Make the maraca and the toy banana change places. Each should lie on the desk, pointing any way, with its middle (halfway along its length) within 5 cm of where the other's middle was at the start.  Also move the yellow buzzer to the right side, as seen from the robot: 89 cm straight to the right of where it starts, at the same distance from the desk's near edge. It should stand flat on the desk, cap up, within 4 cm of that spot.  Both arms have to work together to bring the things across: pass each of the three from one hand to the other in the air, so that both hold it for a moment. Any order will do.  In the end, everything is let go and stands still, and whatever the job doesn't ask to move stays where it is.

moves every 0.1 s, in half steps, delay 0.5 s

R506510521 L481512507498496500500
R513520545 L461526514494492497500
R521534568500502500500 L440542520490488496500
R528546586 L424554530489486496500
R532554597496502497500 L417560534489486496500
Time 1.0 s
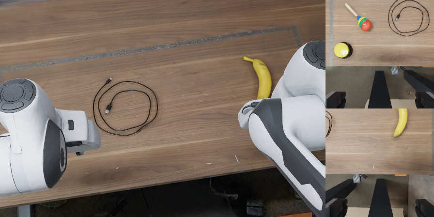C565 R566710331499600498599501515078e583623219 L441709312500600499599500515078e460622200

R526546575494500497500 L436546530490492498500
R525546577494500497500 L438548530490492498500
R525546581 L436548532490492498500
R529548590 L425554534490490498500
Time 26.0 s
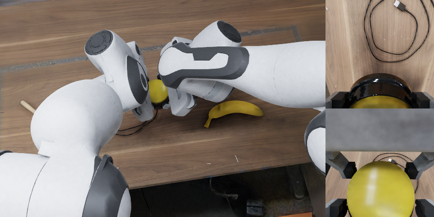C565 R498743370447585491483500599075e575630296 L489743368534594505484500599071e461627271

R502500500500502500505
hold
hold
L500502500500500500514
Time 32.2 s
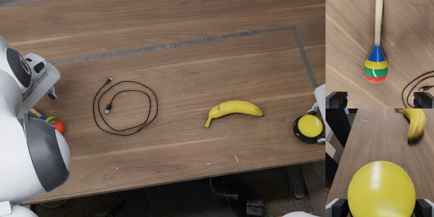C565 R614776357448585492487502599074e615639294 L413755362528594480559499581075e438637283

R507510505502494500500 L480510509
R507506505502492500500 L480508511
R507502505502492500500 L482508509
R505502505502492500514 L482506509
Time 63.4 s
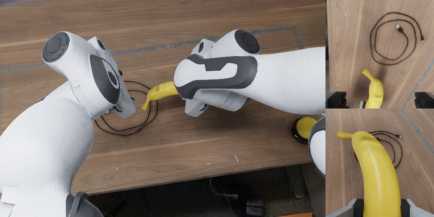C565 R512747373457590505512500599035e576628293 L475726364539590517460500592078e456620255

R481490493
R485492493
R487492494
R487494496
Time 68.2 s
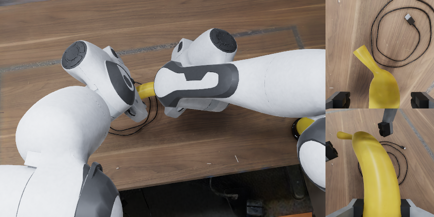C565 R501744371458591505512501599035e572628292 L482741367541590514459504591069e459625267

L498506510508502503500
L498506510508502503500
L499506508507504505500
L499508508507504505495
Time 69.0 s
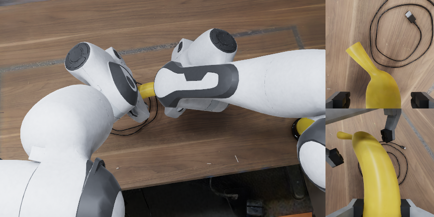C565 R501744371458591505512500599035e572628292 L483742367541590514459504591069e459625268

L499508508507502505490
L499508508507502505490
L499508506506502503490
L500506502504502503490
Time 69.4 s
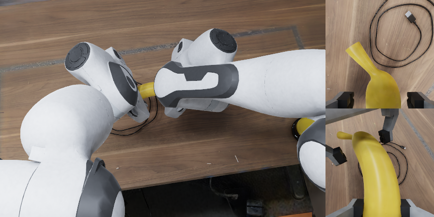C565 R501744371458591505512500599035e572628292 L483742367541590514459504591045e459625268

L498504502502502502490
L496504501502502502490
L496504501502502502490
L496504501502502502495
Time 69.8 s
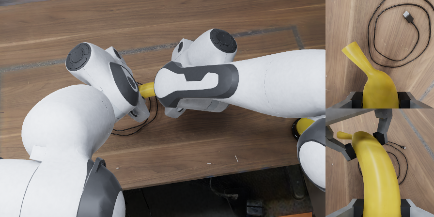C565 R501744371458591505512500599035e572627292 L483743368540590516460501592037e459626269

L496504501502502502495
L496504501502502502495
L496504501502502502505
L496504501
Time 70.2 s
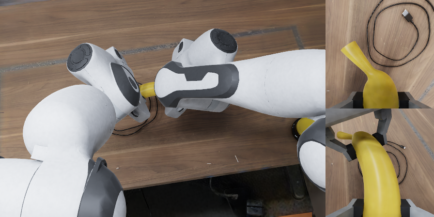C565 R502744371458591505513500599035e572628292 L483743368540590516460501592033e459626269

L496504501
L496504499
L496504499
L496504499
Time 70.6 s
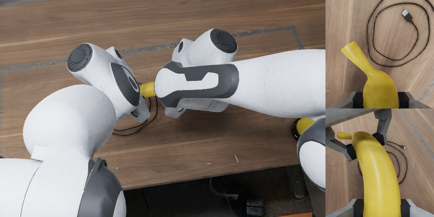C565 R502744371458591505513500599035e572628292 L483743368539590516460501592033e459626269

L496504499
R498498500500498500529 L496504499
R498498500500498500529 L496504499
R500500500500498500520 L498504500
R507500505
R513502508 L500494498
R515502509 L500492500
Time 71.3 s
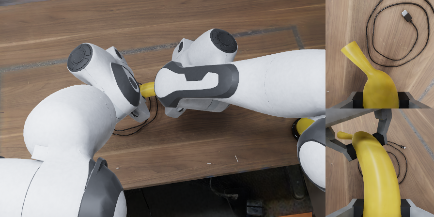C565 R501744371458591505512500599043e572627292 L483743369539590517461500592033e460626269

R515502509 L500490500
R515502509 L500490500
R527486509498502500517 L480494497
R539468509498502500517 L462498496
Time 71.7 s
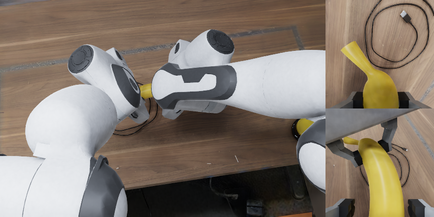C565 R499743370458590504511500599061e571627292 L483744368538591517461499592033e460626270

R559452508498502500509 L434502493
R574442507 L417506490496500497500
R579442501 L411508487
R584448496501498494500 L409506486495504493500
R585456492502496488500 L411506487495508493500
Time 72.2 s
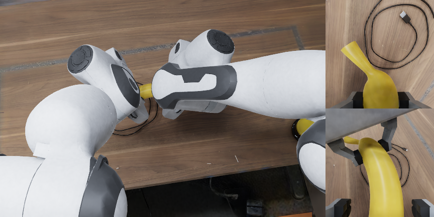C565 R500742370458591504511501599080e572626290 L481745369538591517462499592033e459626270

R587460491502494486500 L411504489495510493500
R568472491502494488500 L436500493495508491500
R574474494501492484500 L438500497495508491500
R580474495501492480500 L433500501495508493500
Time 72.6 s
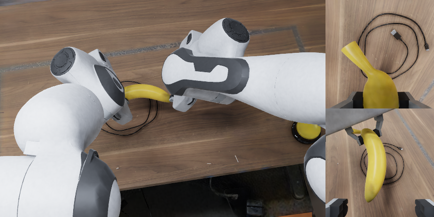C565 R509734372457590504512502599077e572623283 L467747369536592518462497592033e456627271

R590472497500490476500 L422502503495510493500
R577478499501492480500 L437500503495508493500
R579478499501494480500 L431502502495508493500
R582476498501492480500 L426506504495510495500
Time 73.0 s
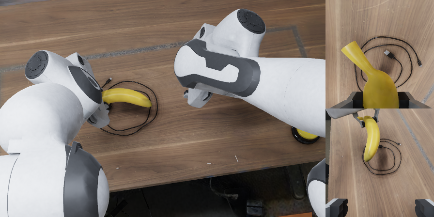C565 R517728371462592503509500600077e571620275 L455749367537591516465497594033e452627272

R592474498500490476500 L418508504495510495500
R577480499499492482500 L435504503495508495500
R579478499499492480500 L432506505493508493500
R583478500499490480500 L428508504493510493500
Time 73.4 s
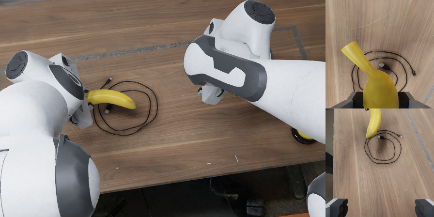C565 R526724371470595502505499600077e571619270 L444751368538591516468497595033e449629274

R591474501500490478500 L418510506495512493500
R575478503501492482500 L432508505495508495500
R577478503501492482500 L430512504495508495500
R579476503499490480500 L428514504493510495500
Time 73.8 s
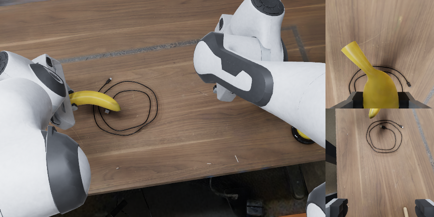C565 R535721371479598501501499600077e570618266 L432753368538591514471497596033e445631277

R587474503500490478500 L420518506493512493500
R572478504499492484500 L434512505493508493500
R570478506500492486500 L432518507495508493500
R568480506499492484500 L430524506495508493500
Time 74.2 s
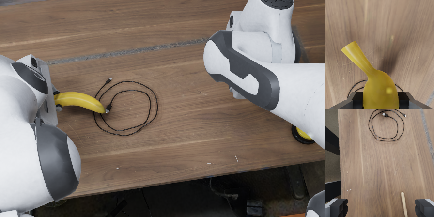C565 R544717370488599501497499600077e569617263 L421756369538591513475497597033e441635281

R570480506499492484500 L424530507495510493500
R568480506499492484500 L422542507495510493500
R566480505498492486500 L422554507493510493500
R554484505500494488500 L442544504493508493500
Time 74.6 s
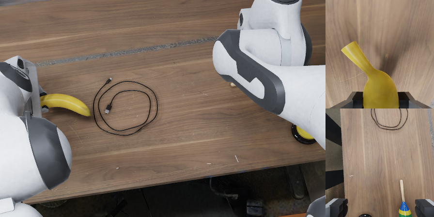C565 R552715370496600501493499600077e569617261 L412759370539591511479497598033e437638284

R540490505499496492500 L459546505493506493500
R528494505 L473546505495504493500
R522496504 L485540504495502493500
R522496504 L491536503495500493500
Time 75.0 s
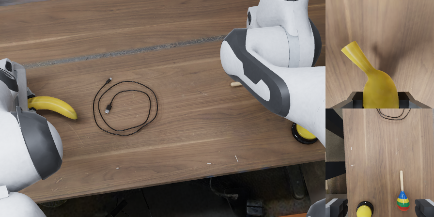C565 R560712370504600501489500599077e569617259 L399766370539591509483497599033e432645289

R522496504 L495530503497500493500
R519496505 L495524503
R515496505 L495512503
R513496504 L497502504
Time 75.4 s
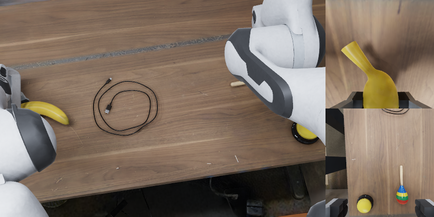C565 R563711371506600501488499599077e569617258 L394775371540592507486499599033e428652293

R513498504 L497498504501498494500
R513498504 L497498504501496494500
R513498504 L498498502501496494531
R513498504 L498498502499496494531
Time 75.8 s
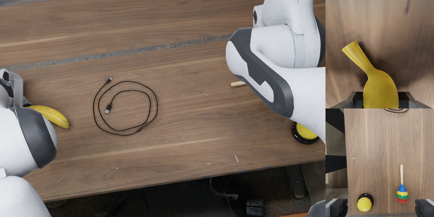C565 R564711370507600501488500599077e569617258 L394781371540591505487500599033e427656295

R513498504 L498498502499496494521
R511498504 L497494504501496494500
R508498503 L499492504501496494500
R504500503 L499490504501496494500
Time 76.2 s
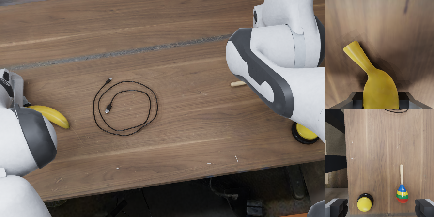C565 R564711370507600501488500599077e569617258 L394781371540591505487500599042e427656295

L499490504501496494500
L499470504501496494513
L501452504501496494513
L506424503501496494510
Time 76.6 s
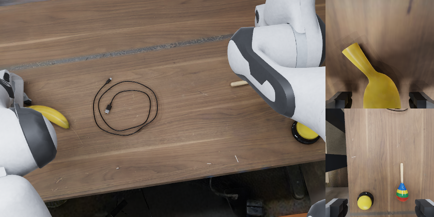C565 R565711371507600501487500599077e569617258 L394782370540591505487500599064e427657295

L514398500499496494500
L517396495497496493500
L522392488495496495500
L526400480493498495500
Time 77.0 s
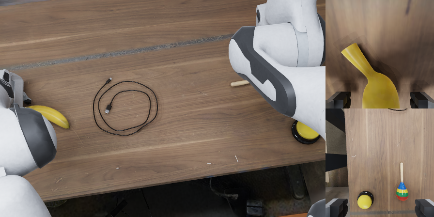C565 R566711371508600501487500599077e569617258 L393781371540591506487500599076e427656295

L527410474490498496500
L527420474490498496500
L523432473490496496500
L521442473490496496500
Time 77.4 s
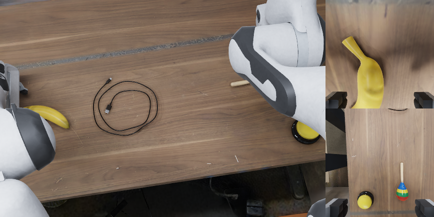C565 R566711371507600501487500599077e569617259 L393770375540591509486496599076e428652292

L517450470490496496500
L515458470490496498500
L515460472490498498500
L515462472490498498500
